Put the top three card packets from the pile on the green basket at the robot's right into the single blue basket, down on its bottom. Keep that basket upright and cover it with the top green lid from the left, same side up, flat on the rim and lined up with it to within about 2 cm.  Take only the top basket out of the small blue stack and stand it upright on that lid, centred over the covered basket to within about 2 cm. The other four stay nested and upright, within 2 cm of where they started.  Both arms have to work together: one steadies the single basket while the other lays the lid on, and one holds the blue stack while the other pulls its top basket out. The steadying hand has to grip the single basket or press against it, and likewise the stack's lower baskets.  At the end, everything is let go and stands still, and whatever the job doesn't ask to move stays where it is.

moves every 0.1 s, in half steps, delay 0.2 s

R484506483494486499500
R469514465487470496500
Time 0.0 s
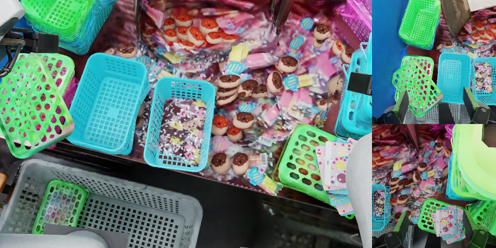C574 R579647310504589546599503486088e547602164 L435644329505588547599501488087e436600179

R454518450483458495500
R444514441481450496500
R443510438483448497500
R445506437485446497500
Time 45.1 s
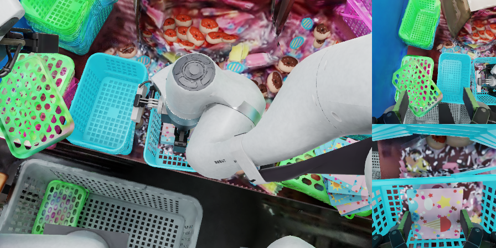C574 R498734317493600502515499599080e566587267 L435644329505588547599501488087e436600179

R487530486495498507490
R487526484493498507490
R487522484495498505514
R487518486495498505508
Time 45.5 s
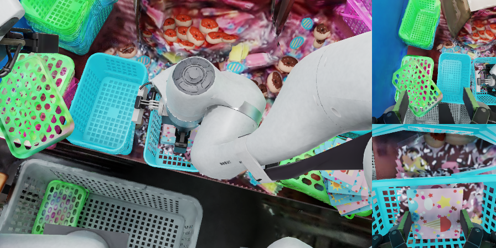C574 R498736317493600503515498599080e567588269 L435644329505588547599501488087e436600179

R489516486496498503508
R489516486
R491516485
R491516485
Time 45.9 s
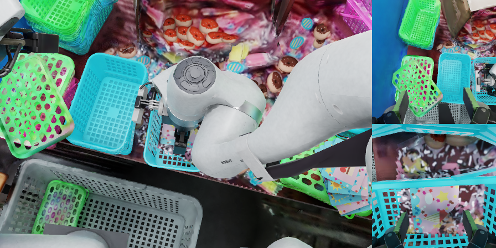C574 R498736317493600503515498599088e567589270 L435644329505588547599501488087e436600179

R491516487
R491516487
R493516485
R493518485496496503500
R493518485496496503500
R493518485496496503500
R493518485496498503500
R491518485494498503500
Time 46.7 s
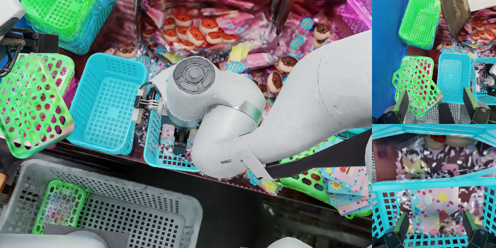C574 R498736317493600503515498599088e567589270 L435644329505588547599501488087e436600179

R491516485494498503500
R491514487496496503500
R494512489
R496512489
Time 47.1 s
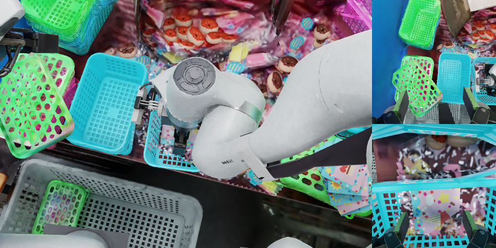C574 R497737317492600502515499599088e568589271 L435644329505588547599501488087e436600179

R496512489
R496512489
R496512489
R494512489
R494510489
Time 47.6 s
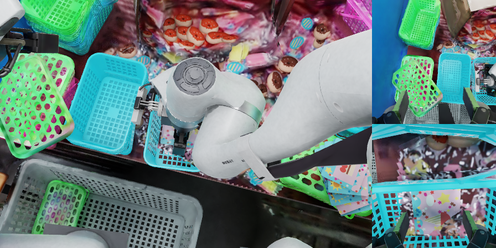C574 R497737317492600503515499599088e568589271 L435644329505588547599501488087e436600179

R497508493
R497504496
hold
hold
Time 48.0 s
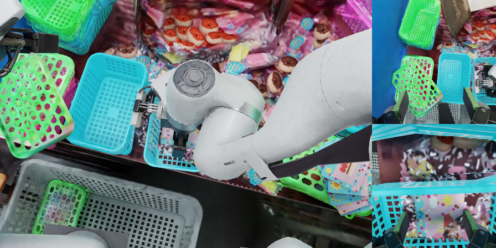C574 R497738316491600502514500599088e569590272 L435644329505588547599501488087e436600179

hold
R500460500
R500418500
R502380498
R514364497
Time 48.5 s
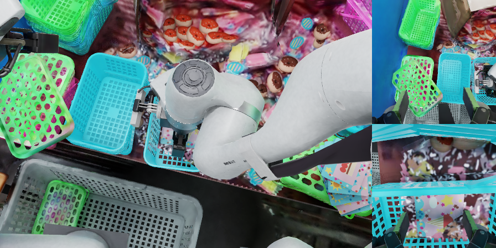C574 R496736316491600501514500599088e571590271 L435644329505588547599501488087e436600179

R536374487499494496500
R550392474499490494500
R563420457495480495500
R567438445492472500500
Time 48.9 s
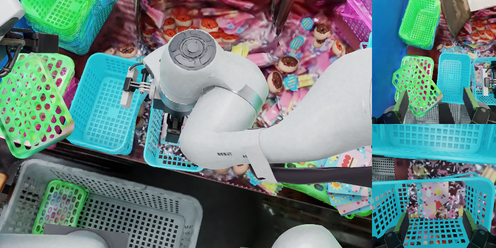C574 R495715320490599504514497599088e579585258 L435644329505588547599501488087e436600179

R575460433489464504500
R580476428487456509500
R570490432489460508500
R570494430491456508500
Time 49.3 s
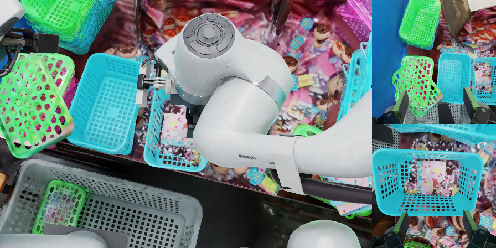C574 R506704318495600503503497600088e591586247 L435644329505588547599501488087e436600179

R572496429495454507500
R565498433497456505500
R568498432497456505500
R572498431496452503500
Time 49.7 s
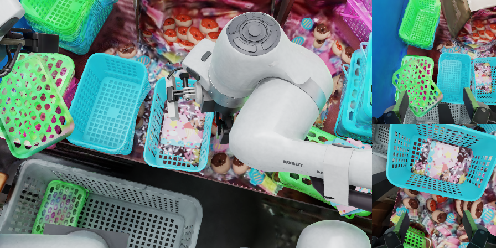C574 R518701314493600500485499599088e606594239 L435644329505588547599501488087e436600179

R565500435496456503500
R567498432496454503500
R568498432497452505500
R561498435498454502500
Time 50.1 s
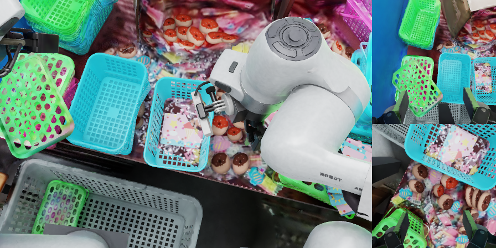C574 R530700309493600498467500594088e616602228 L435644329505588547599501488087e436600179

R563498435499454504500
R565498435499452504500
R557500438498456502500
R559498438498454502500
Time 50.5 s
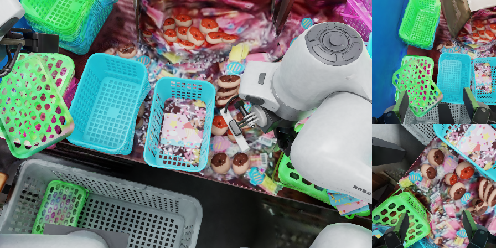C574 R543698305493600496450501586088e622610216 L435644329505588547599501488087e436600179

R561498437500450502500
R554500441500454502500
R556502440500454502500
R560506440500454502500
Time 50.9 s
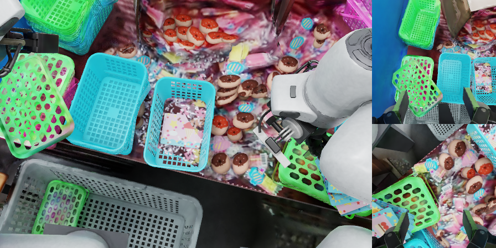C574 R555696300494600494434501575088e624619204 L435644329505588547599501488087e436600179

R541508447500462502500
R541514449500464502500
R544520451500464502500
R548530450498466502500
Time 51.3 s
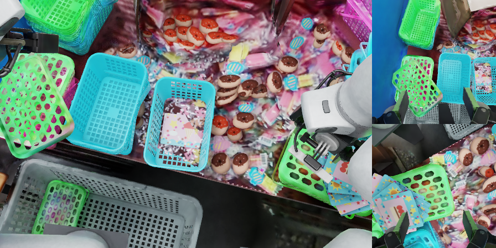C574 R567696296495600493423500564088e624627193 L435644329505588547599501488087e436600179

R546536453498470502500
R523532459499476504500e473522442
R513530463499478504500e472514448
R508530466498478502500
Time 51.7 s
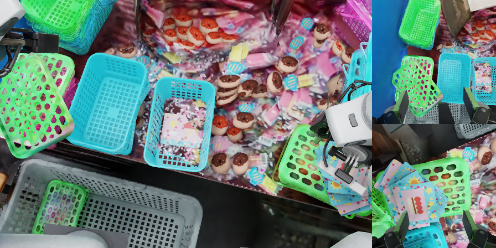C574 R578698292496600493417501555088e621633185 L435644329505588547599501488087e436600179

R504530469500480500500
R501530471498482500500
R495530472498484502500
R491526475498484502500e479494474
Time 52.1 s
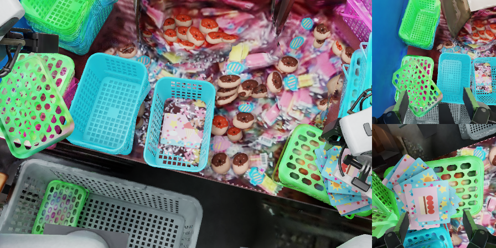C574 R583700290496600493414500552088e619634180 L435644329505588547599501488087e436600179

R487526476500486502500e479492474
R488526478500486502500
R484524479500488502500
R484526479498488502500
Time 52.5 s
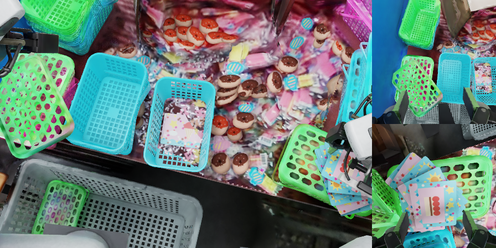C574 R586702289496600493414500550088e618635178 L435644329505588547599501488087e436600179

R484528481498488502500
R482526481498488500500
R480522481498488500500
R478520480498488502500
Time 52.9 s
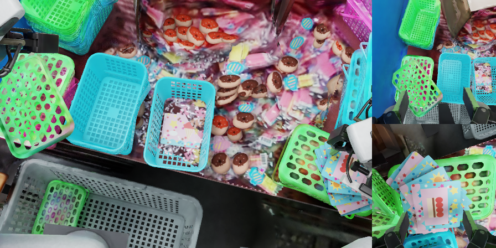C574 R587704289496600493414500551088e617635176 L435644329505588547599501488087e436600179

R476520480498488502500
R476520480498488502500
R476520480498488502500
R476520480496488503500
R475520478496488503500
R478520480496490503500
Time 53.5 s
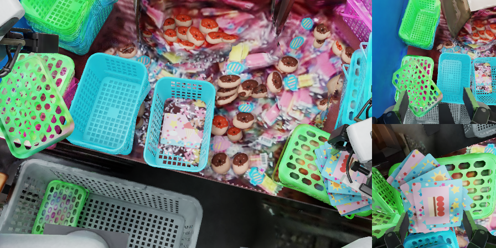C574 R588704289497600493413501550088e617635176 L435644329505588547599501488087e436600179

R478518482496492503500
R481516483496492503500
R483516483496492503500
R483514485496494503500
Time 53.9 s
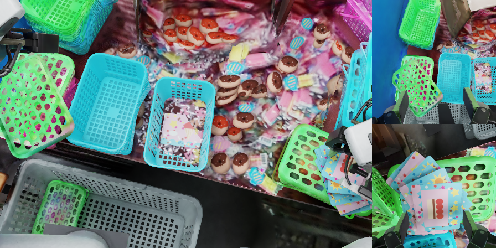C574 R587705288497600493413501549088e616635176 L435644329505588547599501488087e436600179

R483514485498494502500
R485516485496494503500
R485518485494494501500
R485520485494494499500
R484522483492496500500
R486524482489496498500
R487524484489496498500
R491518487491496496500
R492514491491498496500
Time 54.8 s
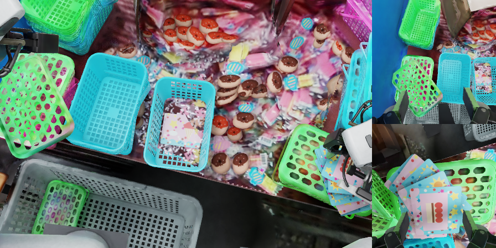C574 R586706287496600492412500548088e616635176 L435644329505588547599501488087e436600179

R492512491493498497500
R491510494493498497500
R491510494493498497500
R491510494493498497500
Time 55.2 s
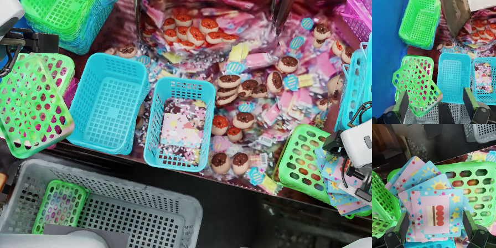C574 R586707287496600491412501548088e616634176 L435644329505588547599501488087e436600179

R491510494493498497500
R491510494493498497500
R491510494493498497500
R491508496495498497500
R491504498
R491500498
R493498497
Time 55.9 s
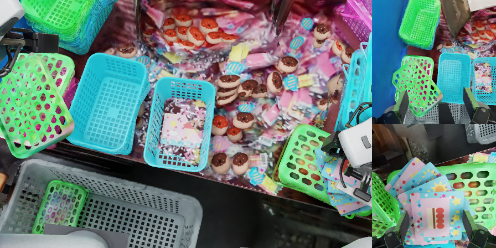C574 R586708286497599489412503548088e616633177 L435644329505588547599501488087e436600179

R493498497
R493496497
R492496500
R492496500
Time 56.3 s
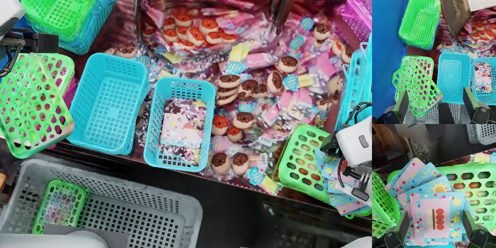C574 R586708286498599488412504547088e616631178 L435644329505588547599501488087e436600179

R492496500
R493496497
R493496497
R493496497
R493496497
R493496497
R493496497
R494496499
R496496499
R496496499
R496496499
R496496499
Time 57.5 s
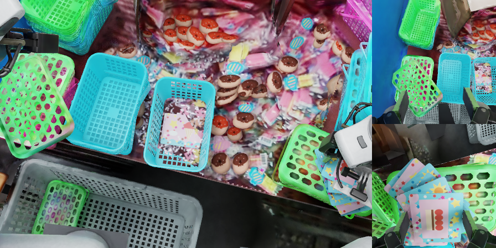C574 R585708286499599489412504547088e616631178 L435644329505588547599501488087e436600179

R496500499
R496502499
R496504499
R496506499
R498506498
R498506498
R500504500
R500504500
R500504500
R500504500
R500504500
R500504500
R500504500
hold
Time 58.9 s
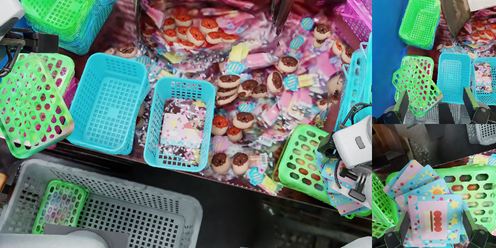C574 R584709286498599489412504547088e616631178 L435644329505588547599501488087e436600179

hold
hold
hold
hold
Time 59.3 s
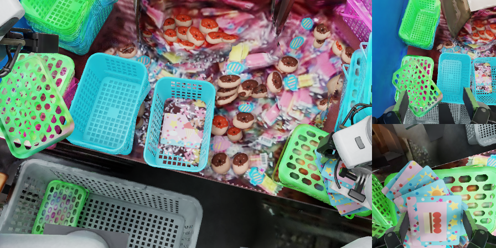C574 R584709286498599488412503547088e616631178 L435644329505588547599501488087e436600179

R504500501500500500486
R502500502500500500486
R504500501500500500486
R504500499500500498494
R504500499500500498494
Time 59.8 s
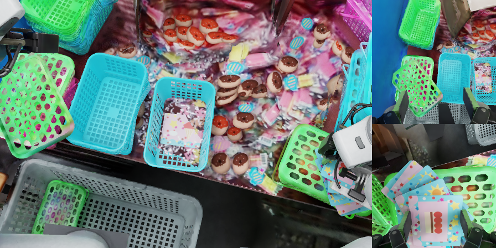C574 R584709286498599488412503547080e616631178 L435644329505588547599501488087e436600179

R504500499500500498494
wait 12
R500482498 L500504478497506517460
R498466498 L502506457496510531460
R488452502500502502490 L500508437494516546460
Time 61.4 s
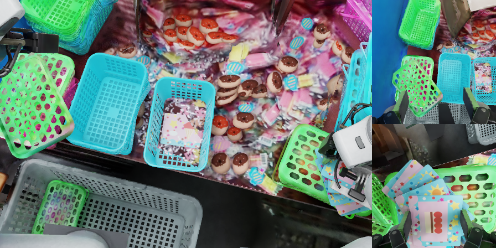C574 R585709286498599489412504547080e616631178 L435644329505588547599501488087e436600178

R476446504499506504490 L500506425496518552461
R447452512500516508490 L494508418496518556475
R426462518500524510490 L492512416496518556487
R405476526500532510490 L491514420498516553500
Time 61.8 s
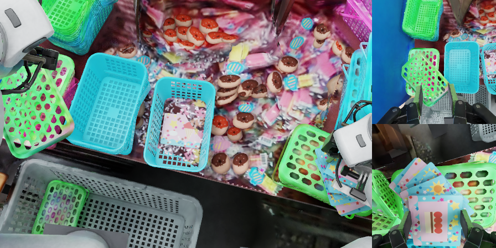C574 R585704286502599489413507549080e616630179 L437645322490590542596520480038e438604175

R392486533500536510490 L492516428497514549500
R399494527498534509490 L491514441500512541500
R397498526497534507490 L491514445497512539500
R397500524497536507490e515448581 L490514447495512540500
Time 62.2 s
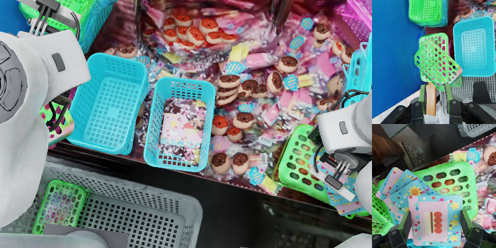C574 R575702290499600492422504562080e619627184 L437646312470587540587542473031e440613169

R404498522497534507490e512452575 L491512451497510537500
R403498523497536507490 L491512451495510538500e459556477
R399498523497538507490 L489512451495510540500e449552479
R404498522497536507490 L489512455495510538500
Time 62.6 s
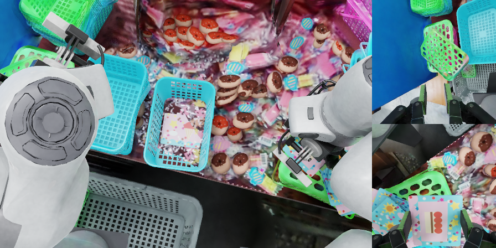C574 R562702294498600493434504575080e622621195 L437647304457582538577555467031e438620165

R403500523495536507490 L491514455495512538500
R401500525495538507490 L489514455495510540500
R411498525495536507490 L486512458495508538500e444534494
R410498529495538507490 L486510460495510538500e441526499
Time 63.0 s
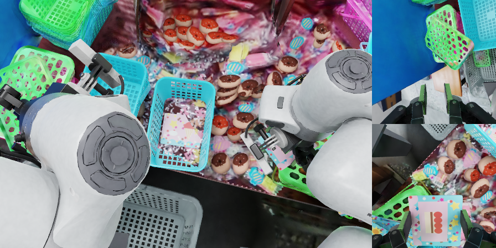C574 R549703298496600495448502586080e622615206 L438649298445575536564566461031e433623164

R407498534495540505490 L486510460493510538500
R413498533495538505490 L489512463495510536500
R409500534495538505490e456440598 L491512465493510538500
R407500536495540505490e445438598 L489512465491510538500e444496515
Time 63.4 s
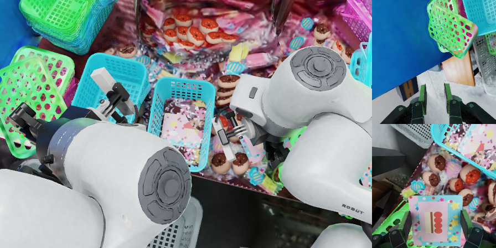C574 R537704301494600497465500594080e619607218 L438651291434566535550574455031e426625164

R413500535495538507490 L490512471491510536500e449488520
R409500536495540505490 L495514472489512537500
R407500538497542505490 L499516474487514539500
R415500537497540505490 L500516478487512537500
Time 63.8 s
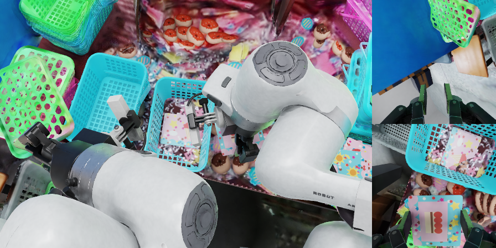C574 R524705305493600499482499598080e613599231 L438652285425556535535579450031e420626165

R412502539496538503490 L503520475486514541500
R410504542496538503490 L507524472484516544500
R429502536496530503490 L506524478486512533500e474454533
R435506535496524503490 L512528479486516535500e471448540
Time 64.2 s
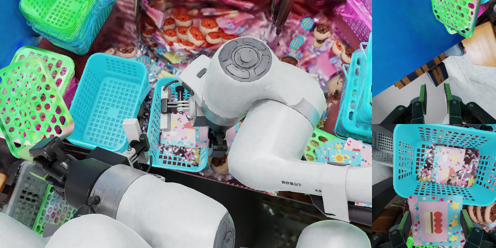C574 R512706308492600501500499600080e603592241 L439653280418543538517582445031e415623168

R439510534496520503490 L516532479484520536500
R441514532497516505490 L523536479486526541500
R442516529497512505490 L525538481486530543500
R444518529497510505490 L526540487486530545500
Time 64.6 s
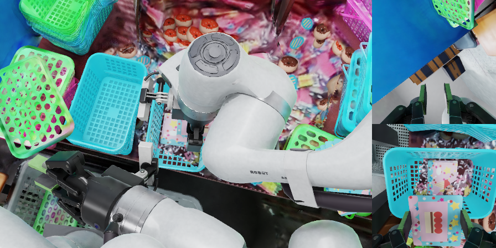C574 R503708312493600502509499600080e592587248 L442655277415530543498580440031e411617173

R446518529497508505490 L525540493486530545500e504428552
R460510526499508504490 L520542498484528546500
R474502521499508504490 L519546504482524544500
R483494517499508504490 L518550509480522545500
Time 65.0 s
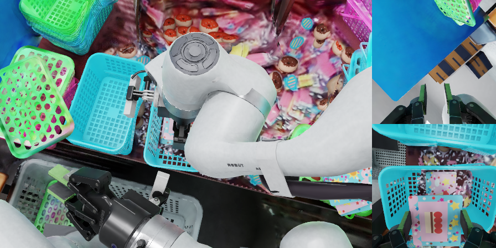C574 R497712314493600501510499599080e584585254 L447659274418514555471574439031e410610178

R488492514497508505490 L517554513478520545500
R488492512497508507490 L513552516478516543500
R488492512495508507490 L507548517477512539500
R488492510495508507490 L505540517480508534500e583440541
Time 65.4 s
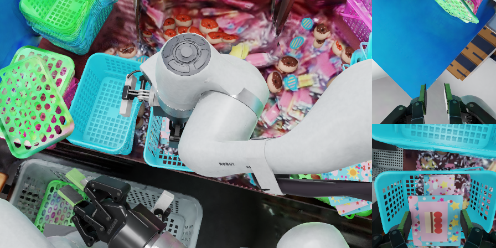C574 R496713315494600502510498599080e581584255 L451665274424501565449561439031e416600184

R488492510495508507490 L503526516484506523500e564454535
R486492511497508507490 L503522516488504521500
R486492511497506507490 L505520515487504519500
R486492511497506507490 L505520517487506519500
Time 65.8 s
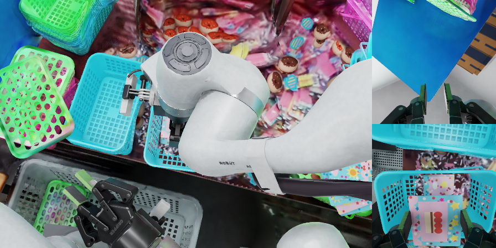C574 R496713315494600502511498599080e581584255 L452670275427495568439547437031e425593188

R486492511497506507490 L505522517488506521500
R486492511497506507490 L505520517488506521500
R486492511497506507490 L503516516491504516500
R489494508497506505490 L503510514492502510500
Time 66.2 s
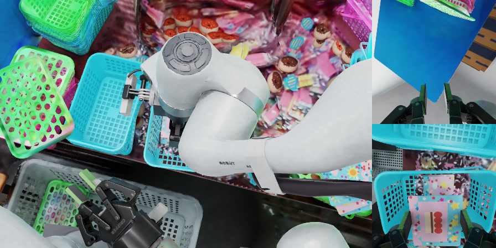C574 R496713315494600502511499599080e581584255 L452672276428493570434539436031e430590191

R493496507 L502506512495502505500
R499498504 L502504512497502505500
L502502512e508492509
L500502512
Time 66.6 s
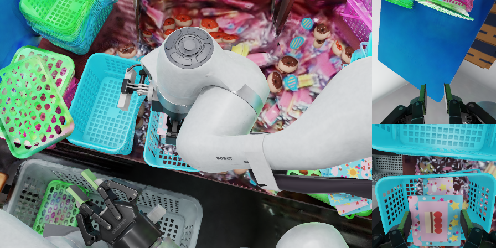C574 R494712316491600501514500599080e580584256 L452674276429492570432535435031e434588192

L500502512
L500502510
L500502510
L500502510
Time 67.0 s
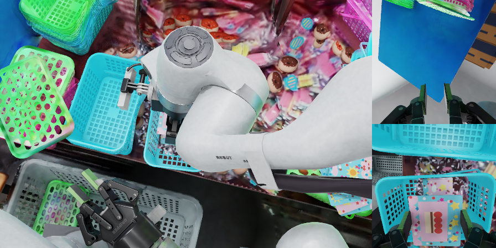C574 R494712316491600501515500599080e580584256 L453674277429492570432535436031e434588193

L500502510
L500502512
L500502512
L498502511
